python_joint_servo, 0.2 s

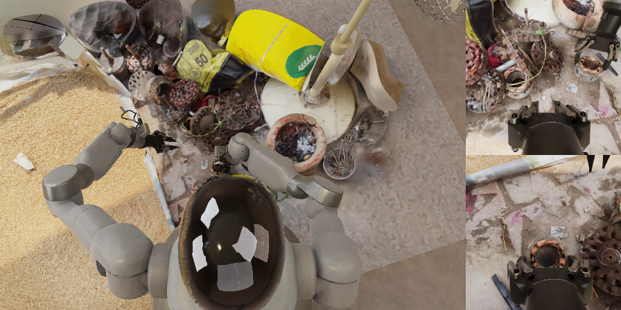R joints -22 82 -42 54 -12 -29 -50, 413 82 37, -3 32 -95, 100 9 0, 78. L joints 15 -43 55 -52 -39 -4 43, 497 263 99, 20 -57 -80, -92 -39 5, 28. Camera -4 -2 1552, 31 2 -95, 5 -100 0
right.servo_j([-0.385, 1.435, -0.732, 0.946, -0.210, -0.508, -0.868])
right.gripper.move(0.078)
left.servo_j([0.256, -0.744, 0.954, -0.899, -0.686, -0.077, 0.759])
left.gripper.move(0.028)

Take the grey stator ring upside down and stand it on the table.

right.servo_j([-0.385, 1.450, -0.729, 0.916, -0.210, -0.488, -0.855])
right.gripper.move(0.037)
left.servo_j([0.266, -0.772, 0.977, -0.879, -0.637, -0.085, 0.703])
left.gripper.move(0.027)
